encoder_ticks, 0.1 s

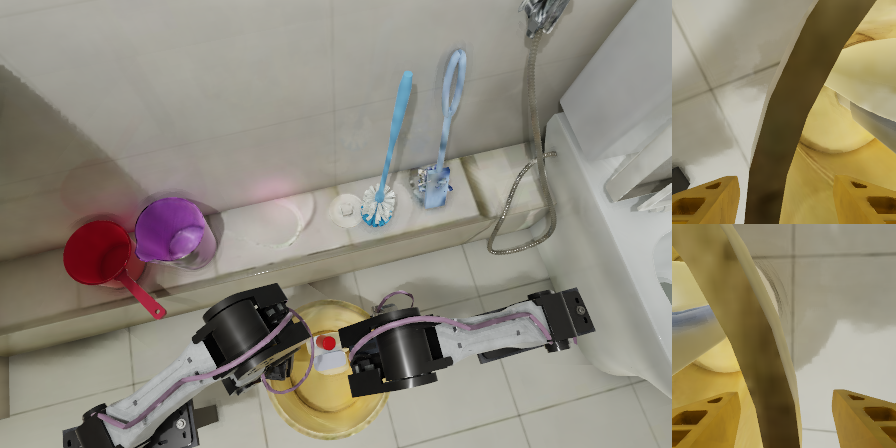R joints 87 155 39 33 6 87, 29 -125 -5, 12 9 -99, 0 -100 -9, 48. L joints -71 156 36 40 -2 -51, 80 126 0, 9 -17 -98, -34 -93 13, 48. Camera 4 2 1078, 30 -8 -95, -26 -97 0
3036,3816,2486,2420,2122,3040,48,1236,3819,2459,2507,2025,1462,48

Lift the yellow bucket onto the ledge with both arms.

3033,3820,2485,2438,2133,3034,2,1240,3825,2461,2497,2025,1467,3
